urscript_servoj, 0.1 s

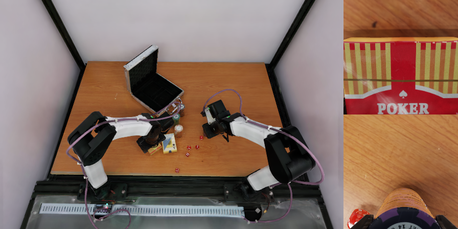R joints 27 86 42 -23 0 0, 283 -162 52, 36 19 -91, 46 -89 0, 39. L joints -46 102 56 -43 -12 -85, 223 115 19, 16 12 -98, 62 -79 0, 66. Camera -175 4 934, 52 1 -85, 1 -100 -1
servoj([0.4796, 1.4927, 0.7372, -0.3930, -0.0037, -0.0073]) # right
rq_move(142) # right
servoj([-0.8086, 1.7770, 0.9718, -0.7472, -0.2021, -1.4772]) # left
rq_move(67) # left

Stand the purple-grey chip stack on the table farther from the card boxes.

servoj([0.4765, 1.4843, 0.7408, -0.4049, -0.0042, -0.0085]) # right
rq_move(255) # right
servoj([-0.8065, 1.7668, 0.9696, -0.7547, -0.2021, -1.4752]) # left
rq_move(185) # left
